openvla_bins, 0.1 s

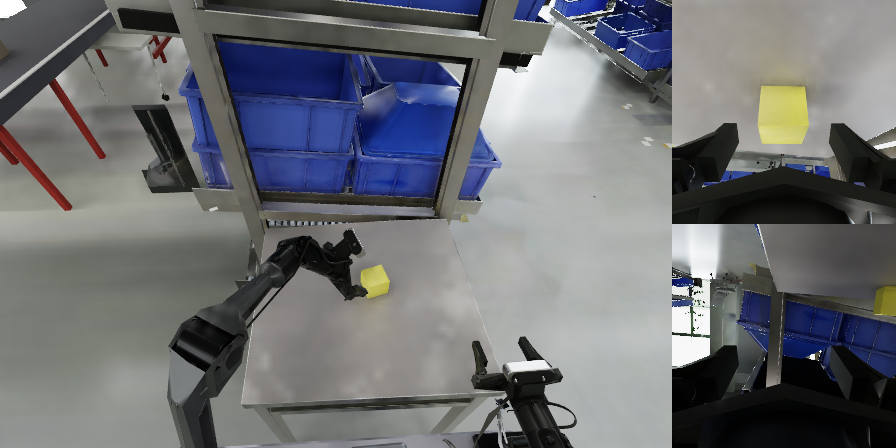R 348 258 704, -2 -59 81, -99 11 5, 84. L 48 135 858, 59 36 72, -35 -69 63, 84. Camera 814, -3 -67 -74

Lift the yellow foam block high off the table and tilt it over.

128 128 128 128 128 128 255 128 128 129 128 128 128 255
